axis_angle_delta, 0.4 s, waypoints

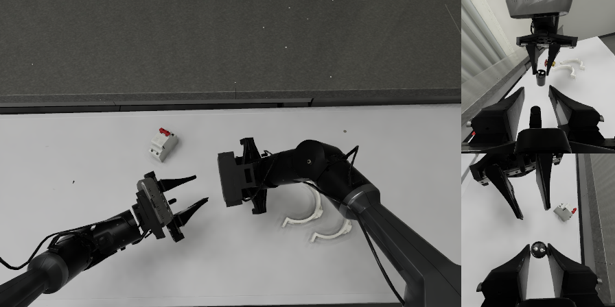R 347 -1 137, 17 57 -80, 93 17 31, 27. L 321 74 140, 52 -82 -23, -83 -42 -36, 46. Camera 143 -10 726, 41 2 -91, 1 -100 -2

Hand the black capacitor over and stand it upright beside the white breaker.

right position: -0.2 1.0 1.6; rotation: 0.17 -0.93 0.32 3.9; gripper: 0.0
left position: 0.7 -1.4 -0.6; rotation: -0.92 0.29 0.26 1.1
